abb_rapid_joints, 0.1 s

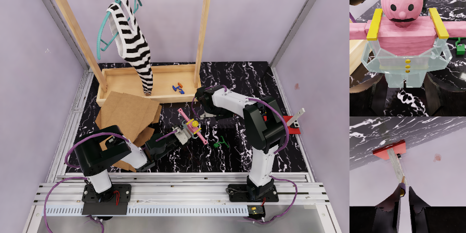R joints 28 113 78 -64 47 -51, 340 -285 113, 24 -69 -68, 94 0 34, 14. L joints -59 103 24 74 -7 17, 253 -39 99, 62 -78 -8, -76 -58 -30, 54. Camera -118 7 853, 51 2 -86, 0 -100 -2
T_ROB_R: MoveAbsJ [28.0,113.4,78.2,-64.4,46.6,-50.9], vmax, fine, tool0;
T_ROB_R: g_MoveTo 13.6;
T_ROB_L: MoveAbsJ [-58.8,103.0,24.3,73.7,-7.0,17.0], vmax, fine, tool0;
T_ROB_L: g_MoveTo 54.3;

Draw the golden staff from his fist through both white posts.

T_ROB_R: MoveAbsJ [27.7,112.8,77.4,-66.7,49.9,-50.5], vmax, fine, tool0;
T_ROB_R: g_MoveTo 0.0;
T_ROB_L: g_MoveTo 13.9;
